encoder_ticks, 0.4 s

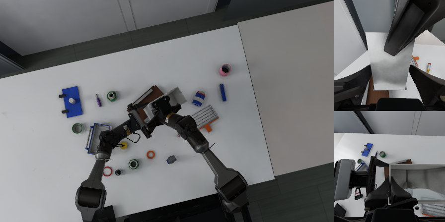R joints 28 103 -91 19 45 -1, 434 -52 220, 46 43 -78, 35 -89 -29, 3. L joints -23 120 -77 76 -48 -50, 437 -42 161, 34 -89 -29, -94 -32 -11, 95. Camera 237 -64 1499, 15 -3 -99, -22 -98 0
2361,3222,1017,2261,2565,2037,3,1785,3408,1175,2913,1507,1484,95

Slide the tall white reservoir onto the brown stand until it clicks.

2360,3222,1017,2261,2564,2036,0,1766,3432,1138,2896,1524,1472,94
